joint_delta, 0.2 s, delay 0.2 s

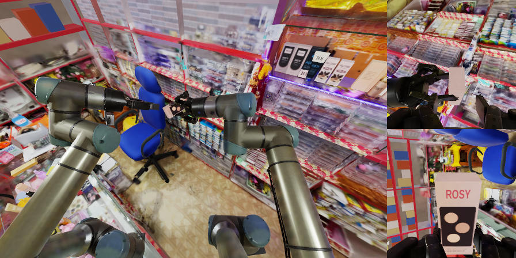R joints 82 -117 108 -127 -33 237, 416 -4 575, 50 77 -39, -29 -27 -92, 46. L joints 65 -110 96 -128 -130 0, 398 75 615, 28 -83 -48, 77 49 -41, 57. Camera -75 -50 980, 67 -4 -74, -10 -99 -3

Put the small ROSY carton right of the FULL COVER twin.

R355535470454430343490 L500500500500500500501
